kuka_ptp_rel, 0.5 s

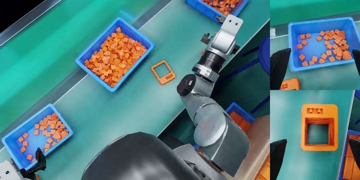R joints -48 -26 -79 11 -27 79 5, 170 -476 99, 14 -54 -83, -97 -25 0, 82. L joints -21 14 21 -38 39 76 -69, 290 219 153, 77 -19 -61, -22 -97 3, 82. Camera 92 -10 776, 21 -20 -96, -68 -74 0

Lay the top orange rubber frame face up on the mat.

R: PTP_REL {A1 0.86, A2 1.39, A3 -4.57, A4 6.96, A5 1.43, A6 -9.52, A7 -2.50}
